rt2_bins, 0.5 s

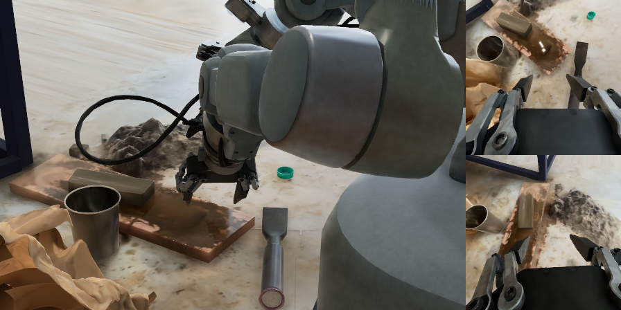R 421 -80 133, 57 18 -80, 28 -96 -2, 83. L 255 109 130, 43 -36 -82, -71 -70 -6, 66. Camera -318 885 697, 51 -73 -46, -82 -57 0

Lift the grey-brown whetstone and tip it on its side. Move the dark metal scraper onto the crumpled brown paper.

0 149 169 114 123 140 127 48 98 109 110 136 142 102 90
